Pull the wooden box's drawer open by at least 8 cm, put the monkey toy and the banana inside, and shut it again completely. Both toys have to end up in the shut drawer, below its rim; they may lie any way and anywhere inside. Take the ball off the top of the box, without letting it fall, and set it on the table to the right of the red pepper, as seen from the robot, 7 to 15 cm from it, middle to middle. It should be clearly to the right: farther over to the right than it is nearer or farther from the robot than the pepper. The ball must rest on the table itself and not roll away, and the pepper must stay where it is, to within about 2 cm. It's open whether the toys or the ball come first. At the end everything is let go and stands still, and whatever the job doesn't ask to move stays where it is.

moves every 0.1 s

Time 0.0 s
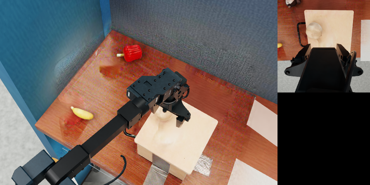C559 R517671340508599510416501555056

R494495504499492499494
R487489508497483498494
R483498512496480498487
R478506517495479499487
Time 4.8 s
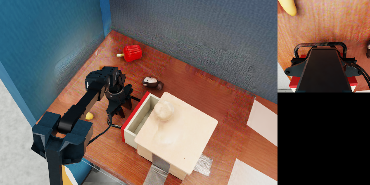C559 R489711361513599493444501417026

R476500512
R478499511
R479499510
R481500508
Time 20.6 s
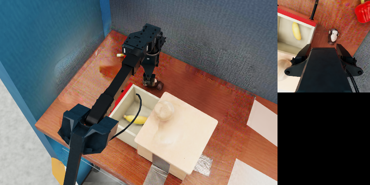C559 R509691378500600500481500402056

R504516521499503502500
R503518520500503502500
R501522516500503502500
R498515509
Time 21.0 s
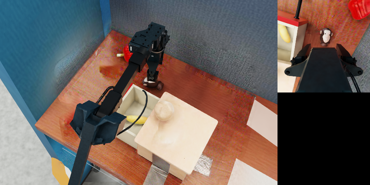C559 R511697384499600500476500403056

R497511506500502501500
R496510505501503501500
R496507504
R496507503500501502500
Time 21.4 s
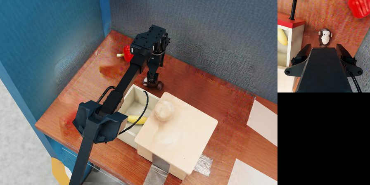C559 R512700384498600499473499404056

R496508502500502502500
R495509501499502502500
R495505502
R497505501500502502500
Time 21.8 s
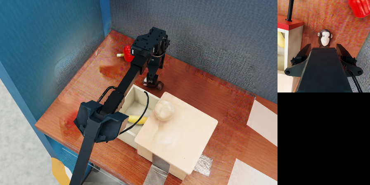C559 R512703385498600499470498405056

R499505500500503502500
R501505499500504502500
R500504500
R498502501
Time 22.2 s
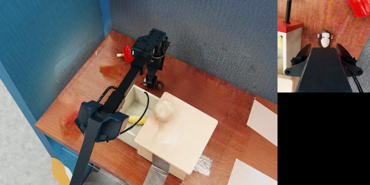C559 R511705385497600498468497405056

hold
R498501500
hold
R498500501
hold
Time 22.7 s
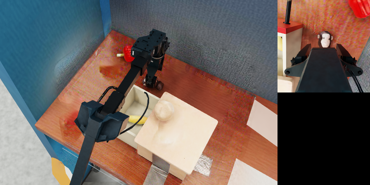C559 R511705385496600498468497405056

hold
hold
hold
R495509502500499500500
R489519504
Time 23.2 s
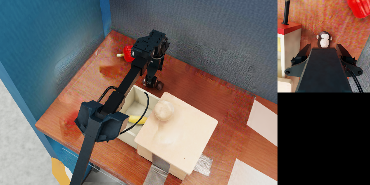C559 R511706385496600500467498406056

R491524502
R493525500
R495519500
R496514500
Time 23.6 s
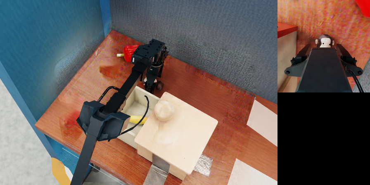C559 R511715385496600499466498406056

R495507501500498500494
R495503501500498500494
R496501501500499500487
R495500502500499500487
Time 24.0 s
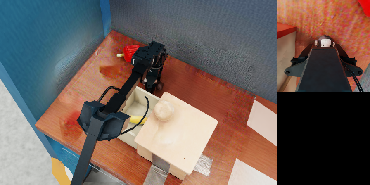C559 R511716385496600499466498406043

R496500502500498500487
R496500502500498500487
R496500501500499500487
R496500501500499500487
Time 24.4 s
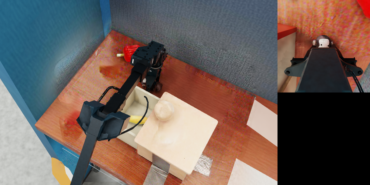C559 R510716385496600499467498406030

R498500501500499500487
R499500501500499500494
R499500500500500500494
R504480500500501499494
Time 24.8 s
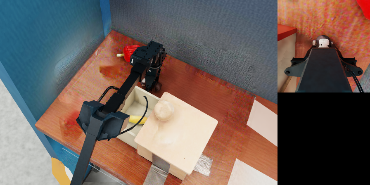C559 R510716385496600499467497406030

R508461499501501500504
R507456499
R507454501502501499500
R506472500
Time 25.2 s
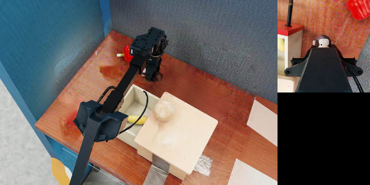C559 R510702385496600499467498406030

R505489500
R504497499
R504497498
R504498498
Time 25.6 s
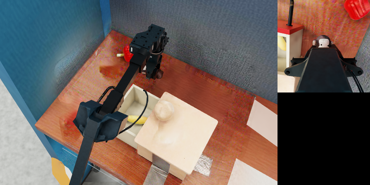C559 R510701386496600500467499406030

R504498498
R503499499
R502499499
hold
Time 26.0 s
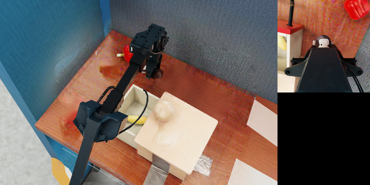C559 R510700386496600500467499406030

hold
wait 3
R498493491500508499500
R496485483500515498500
R494477476500518498500
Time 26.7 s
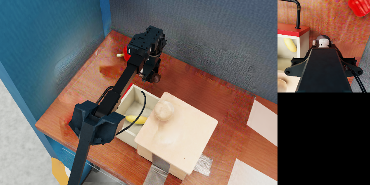C559 R508698381495600497455495411029

R493473476502518497500
R493474473502519497500
R492476472501519498500
R492477472501518498500
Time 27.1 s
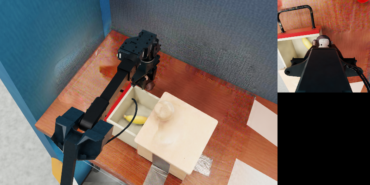C559 R504690371496600498433496426029

R492479471501518497500
R492483469501518497500
R491486468502518498500
R493500473502519498500
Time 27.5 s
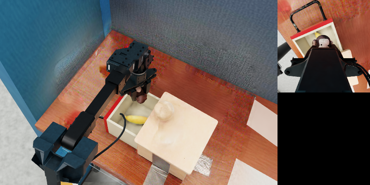C559 R499685359498600499416498445029

R495512478501519498500
R497526487500511499500
R499532495499503499500
R501524498
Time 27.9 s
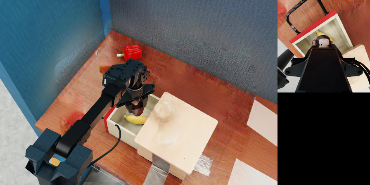C559 R498693355500600501410500457029

R501522498
R501522499
R501518499
R501516499
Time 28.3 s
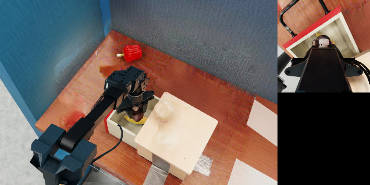C559 R498700355499600500410500457029

R501515499
R500513499
R501511499
R501510499
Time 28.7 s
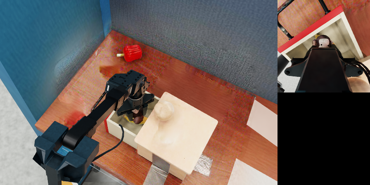C559 R498704355499600500410500457029

R501510499
R501508499
R500508499
R501509499
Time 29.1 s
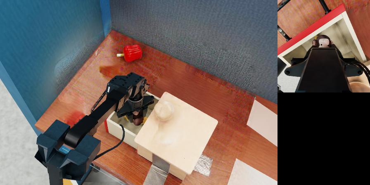C559 R498706355499600500410500457029

R500508499
R501505499500500500517
R500503499500500500517
R501502499500500500512
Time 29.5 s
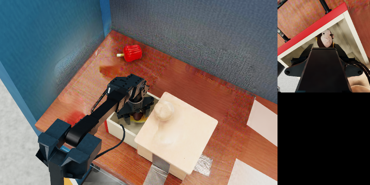C559 R498708355499600500410500457045

R500502499
R500502499
R501502499
hold
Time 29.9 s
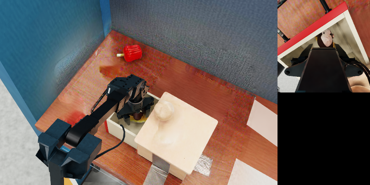C559 R498708355499600501410500457046

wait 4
R498481502
R496461504500499499500
R496457504501500499500
R497459506503502498500
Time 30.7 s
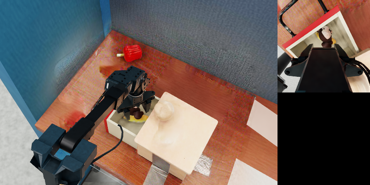C559 R498698355499600500409499459046

R488472508501509499494
R479482512501516499494
R472491516500516499487
R468496518499514500487
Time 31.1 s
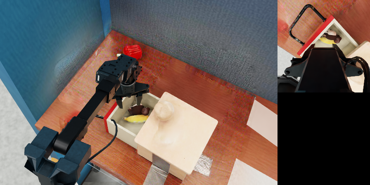C559 R493692359501600501401501483033

R468498518499514501487
R468500517499515500487
R468503517500515500487
R467505519502515500488
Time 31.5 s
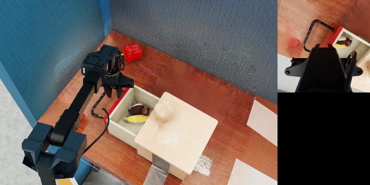C559 R484693365502600500400502510014

R468508518501515501491
R469511516500515501493
R472516515501516501495
R474519513501516501500
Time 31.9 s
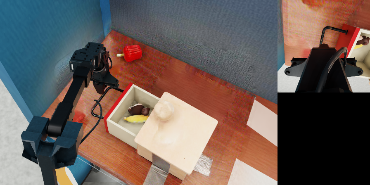C559 R475698371501600500407501536000

R479524508499516501500
R482528504498516501500
R491528501499511501500
R498525498499505501500
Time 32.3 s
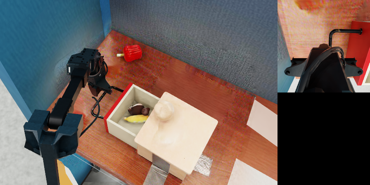C559 R472707374501600501415501553000

R505517495500502500500
R509510493501500500500
R516503489
R525500484
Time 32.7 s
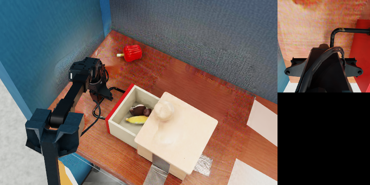C559 R473712371501600502414500551000

R535498481
R537498479499503500500
R527498486499503500500
R523498489
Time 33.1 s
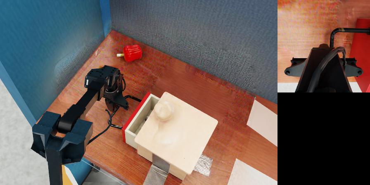C559 R483712365500600500414500552000

R521499488
R517498490
R517499491
R515499492
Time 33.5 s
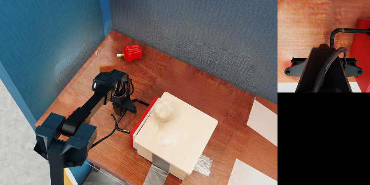C559 R488712362500600500414500552000

R513498492
R512498493
R512498494
R511499494
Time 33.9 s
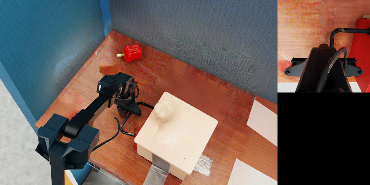C559 R491712360500600500415500552000

R509498495
R508499495
R509499495
R507498496
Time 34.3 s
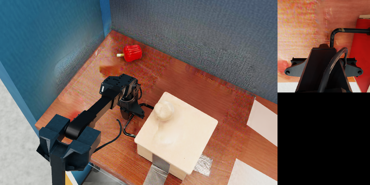C559 R493712359500600500415500552000

R506498497
R504499498
R504498498
R504499498
R504498498
R504499498
R503499499
R503499499
R502499499
R502499499
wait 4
R493485504
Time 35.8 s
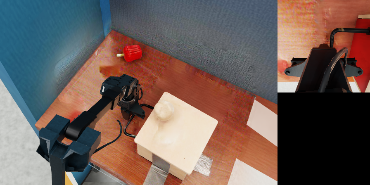C559 R493711359500600501415500552000

R486470508501500501500
R493454506501497501540
R499447505502494500540
R505445503503492500540
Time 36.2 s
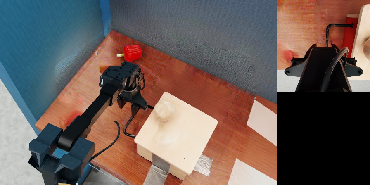C559 R495695358499600499414500550038

R510446501503492500525
R514453499502493500512
R516461498502493500500
R517474498501492500500
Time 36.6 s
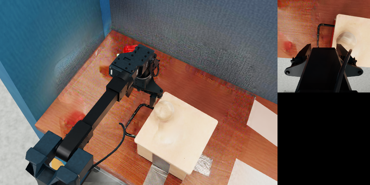C559 R503679355500600501409499542056

R517482498501492500500
R516488498500493501500
R514492499500493501500
R506497502500495501500
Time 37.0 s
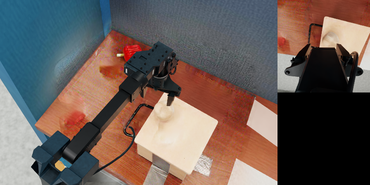C559 R512673352500600502406500535056

R504502504501495500500
R504503505501493500500
R502503506501494500500
R499505505500495500500
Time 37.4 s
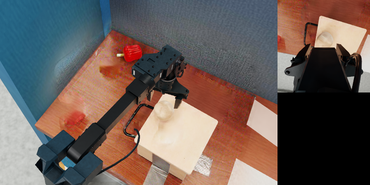C559 R515674350500600501405500531056

R496507505500494501500
R496507505500494501500
R495507506500495501500
R494509506500494501500
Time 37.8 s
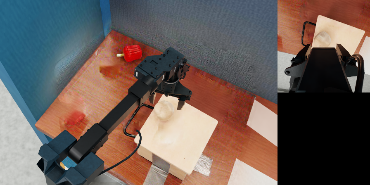C559 R516675349500600501404500526056

R493510507500492501500
R493508507500494501500
R492505508500496501500
R492503508500497501500
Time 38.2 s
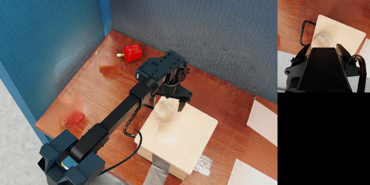C559 R517677349500600501403500523056

R492503508500497501500
R492502508500497501500
R492502508500497500500
R493501507
R496500504
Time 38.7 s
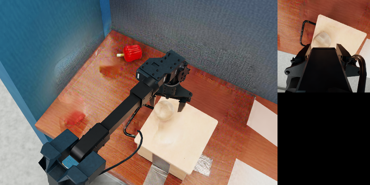C559 R516677349499600500403499523056

R496501504
R497500503
R498500502
hold
